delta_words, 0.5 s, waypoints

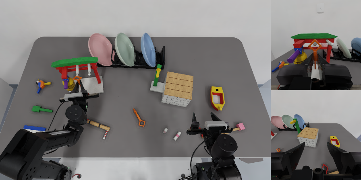R 289 690 231, -3 34 94, 100 1 2, 73. L -255 709 393, -16 0 99, 99 0 16, 9. Camera 880, 1 89 45, 100 -1 0

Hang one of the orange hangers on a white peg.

R right 0 tipaway 0 open 1 L left 3 away 19 cw 1 close 9
